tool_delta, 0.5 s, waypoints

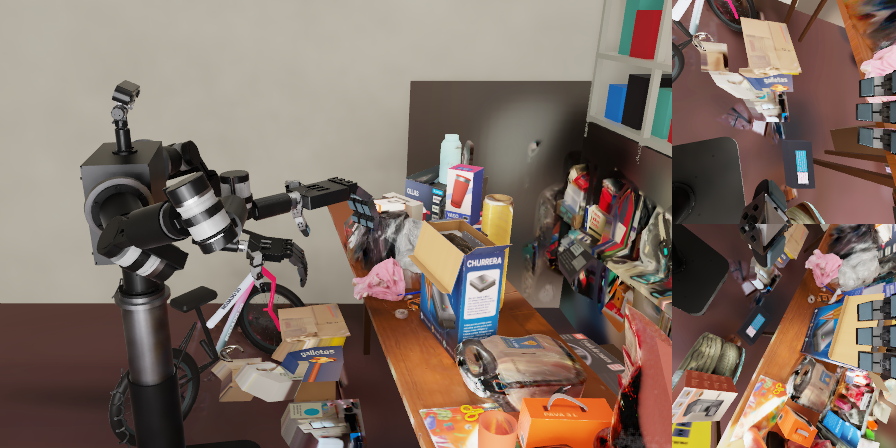R -28 553 1477, 2 100 8, -100 1 3, 114, tips -112 -40 144, -161 -173 131, -136 -196 131, -109 -214 123. L -217 916 1895, -12 99 11, 76 2 65, 114, tips -111 42 144, -161 175 129, -136 196 129, -110 216 121. Base. Camera 1027, 0 34 94, 100 0 0

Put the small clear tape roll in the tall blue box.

R500500500500500500500t500500500m500500500r500500500 L500500499501500499500t499500500i500500500m500500500r501499500 B524497499
